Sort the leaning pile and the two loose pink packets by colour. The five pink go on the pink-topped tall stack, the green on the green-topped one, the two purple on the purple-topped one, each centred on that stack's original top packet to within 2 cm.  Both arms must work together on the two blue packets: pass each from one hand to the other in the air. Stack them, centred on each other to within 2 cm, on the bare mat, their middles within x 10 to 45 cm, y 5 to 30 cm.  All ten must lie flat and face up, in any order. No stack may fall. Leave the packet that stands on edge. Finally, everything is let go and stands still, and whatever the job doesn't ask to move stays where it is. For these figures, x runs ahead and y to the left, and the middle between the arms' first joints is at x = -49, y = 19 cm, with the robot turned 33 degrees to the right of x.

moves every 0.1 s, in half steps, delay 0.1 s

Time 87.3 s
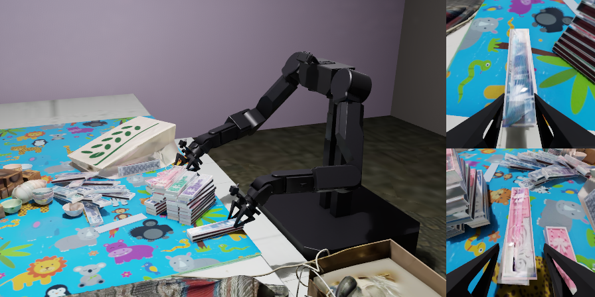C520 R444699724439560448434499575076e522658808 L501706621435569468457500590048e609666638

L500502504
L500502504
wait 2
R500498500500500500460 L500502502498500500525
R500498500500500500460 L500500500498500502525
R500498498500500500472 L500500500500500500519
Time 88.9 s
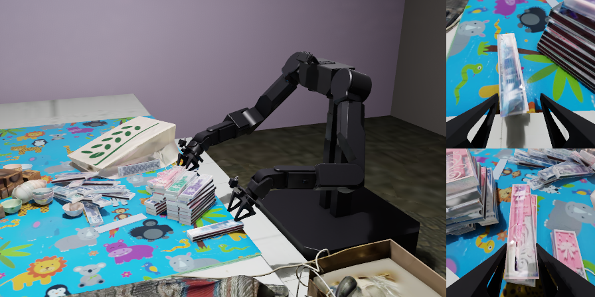C520 R442692718450563441425502566048e517654806 L501696626432571483474498597072e611662633

R406402491497492508490 L500420486493520505500
R422408471497478504490 L502416504498530500500
R426382457499478504490 L501388496495534505500
R446350436495478507490 L499382492493534505500
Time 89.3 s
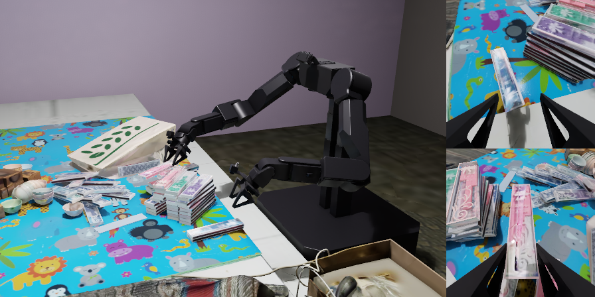C520 R430681715457564436417501556048e507642800 L502682628430571498494497600072e613655626

R498368420493472507490 L500390498493534505500
R526394416495472505490 L500396502495534505500
R535426425497474506490 L503414496494526503500
R529434428495478509490 L503430490492518503500
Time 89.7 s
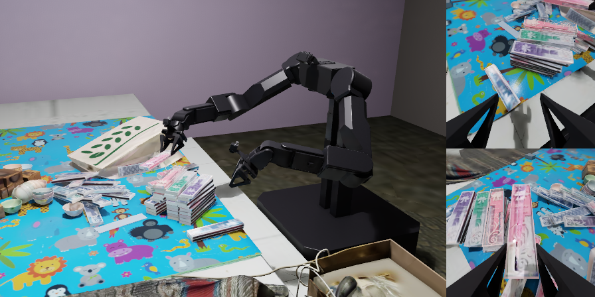C520 R436669701471563428408502539048e502634792 L501665632431571514518498598072e612646619

R526442434495482507490e493484463 L505448495496514502500
R510444454493488507490e493486473 L505464489496508502500
R496458468491494507490 L504476485494504501500
R486478488495498507490 L506482485
